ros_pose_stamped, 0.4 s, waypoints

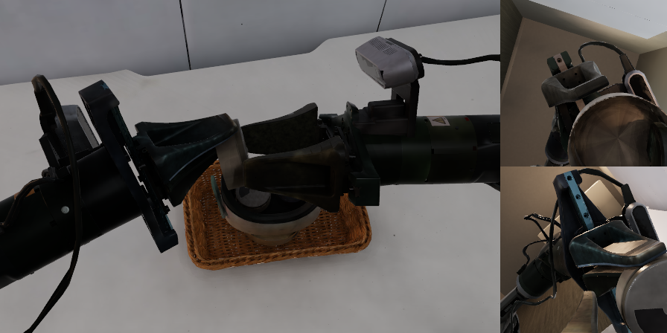R 228 10 520, 16 99 2, 74 -11 -66, 75. L 241 41 539, 32 -95 2, 32 13 94, 4. Camera 8 62 926, 46 -10 -89, -21 -98 0
right_pose: {position: {x: 0.2278, y: 0.0095, z: 0.5205}, orientation: {x: -0.659, y: -0.235, z: -0.347, w: 0.625}}
right_gripper: {position: 0.0749}
left_pose: {position: {x: 0.2411, y: 0.0410, z: 0.5391}, orientation: {x: 0.659, y: 0.233, z: -0.011, w: 0.715}}
left_gripper: {position: 0.0040}

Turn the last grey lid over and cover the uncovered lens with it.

right_pose: {position: {x: 0.2313, y: 0.0112, z: 0.5204}, orientation: {x: -0.658, y: -0.233, z: -0.354, w: 0.622}}
right_gripper: {position: 0.0762}
left_pose: {position: {x: 0.2411, y: 0.0410, z: 0.5392}, orientation: {x: 0.659, y: 0.233, z: -0.011, w: 0.714}}
left_gripper: {position: 0.0000}
